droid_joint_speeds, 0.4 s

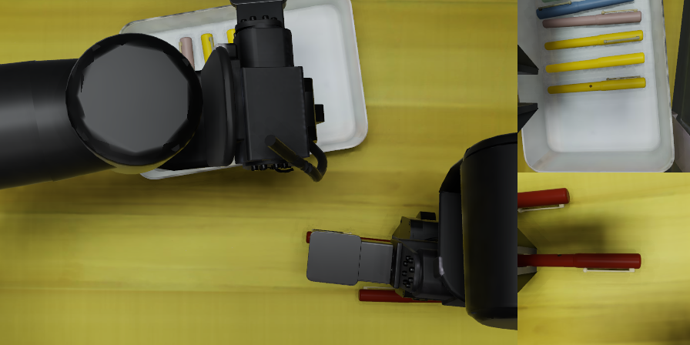R joints -81 -40 122 -124 -78 61 -20, 224 -159 15, 0 1 -100, 100 -9 0, 12. L joints -74 26 -102 -100 156 6 73, 358 -3 95, -1 -4 -100, 8 -100 4, 28. Camera 300 2 698, 2 2 -100, 0 -100 -2

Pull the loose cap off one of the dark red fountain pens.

[0.00, 0.00, 0.00, 0.00, 0.00, 0.00, 0.00, 1.00, -0.10, 0.24, -0.06, -0.14, -0.17, 0.71, -0.36, 0.70]
